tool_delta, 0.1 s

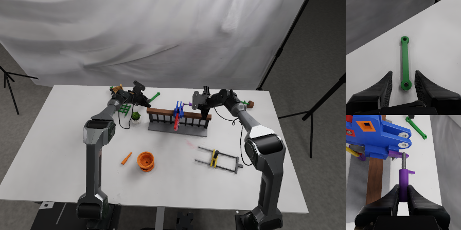R 116 759 591, -45 78 44, 12 -44 89, 13. L -156 865 718, 45 71 54, 77 1 -64, 35. Camera 910, 0 82 57, 100 0 0

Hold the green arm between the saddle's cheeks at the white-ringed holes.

R500500500500500500487 L499503519500500500501
